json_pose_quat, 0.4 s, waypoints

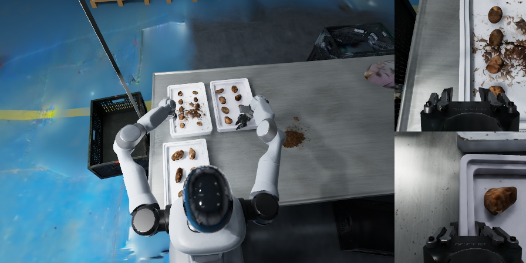R 650 -301 36, 5 34 -94, 100 -1 5, 30. L 717 159 106, 34 3 -94, 4 -100 -2, 48. Camera -146 28 1374, 51 -3 -86, -9 -100 -2
{"right": {"position": [0.650, -0.301, 0.036], "rotation": [0.102, -0.697, -0.696, -0.139], "gripper": 0.030}, "left": {"position": [0.717, 0.159, 0.106], "rotation": [0.012, -0.984, -0.020, -0.175], "gripper": 0.048}}

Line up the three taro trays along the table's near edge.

{"right": {"position": [0.638, -0.300, 0.042], "rotation": [0.102, -0.697, -0.696, -0.140], "gripper": 0.018}, "left": {"rotation": [0.012, -0.984, -0.021, -0.176], "gripper": 0.049}}
